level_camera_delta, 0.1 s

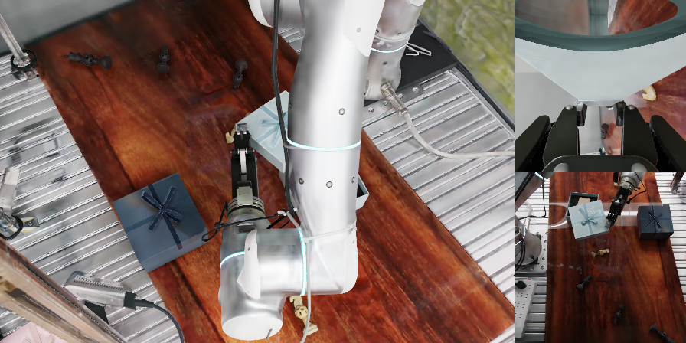R -11 888 545, -5 20 98, 6 98 -20, 32. Camera 1007, 2 89 46, 100 -2 0

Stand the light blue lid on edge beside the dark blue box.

R448477495488485516499
